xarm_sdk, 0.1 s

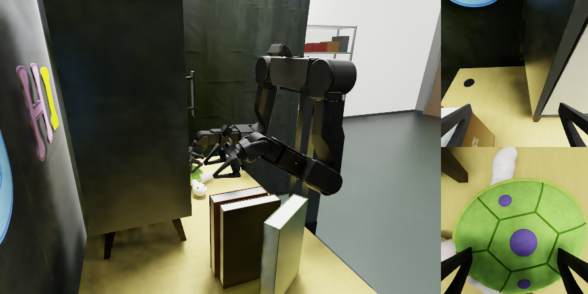R 394 -290 86, 42 -5 -91, -6 -100 2, 99. L 444 224 309, 93 -2 -38, -2 -100 0, 99. Camera 676 933 651, -32 -88 -34, -94 35 0
right.set_servo_cartesian([394.2, -289.8, 86.4, 178.4, -24.8, -2.7])
right.set_gripper_position(841)
left.set_servo_cartesian([443.6, 224.0, 309.1, -179.4, -67.8, -1.7])
left.set_gripper_position(842)

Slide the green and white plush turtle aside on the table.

right.set_servo_cartesian([378.1, -267.8, 87.8, 180.0, -23.2, -3.5])
